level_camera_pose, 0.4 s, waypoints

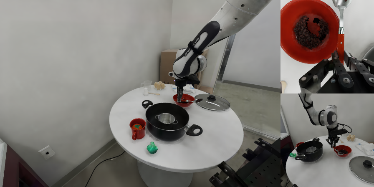R 253 413 652, 2 100 -1, -24 -1 -97, 16. Camera 501, -3 47 88, 100 7 0
R563603413502600499476499403016

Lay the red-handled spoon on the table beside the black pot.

R573610393502600499476499403000
